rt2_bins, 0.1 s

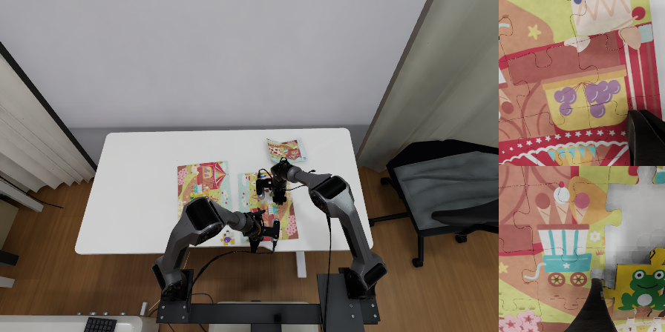R 350 -64 28, -1 0 -100, 100 3 -1, 58. L 179 18 15, 10 -17 -98, -98 12 -13, 0. Camera -142 33 1144, 50 2 -87, -1 -100 -2

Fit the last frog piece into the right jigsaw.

0 128 128 128 128 128 128 113 128 128 128 128 128 128 255
